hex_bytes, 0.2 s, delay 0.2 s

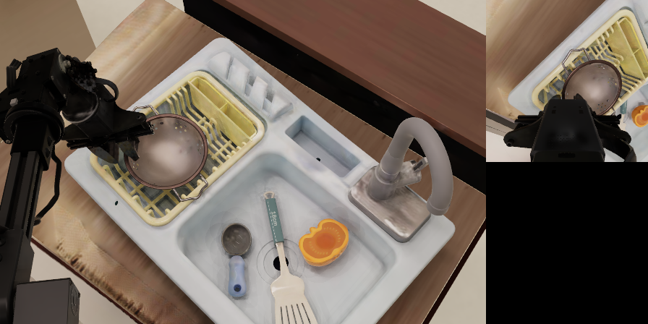R -140 631 322, 26 96 -1, 96 -26 7, 19. Camera 746, 0 90 44, 100 0 0

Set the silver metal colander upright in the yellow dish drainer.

7FF80280E8007F5801A42
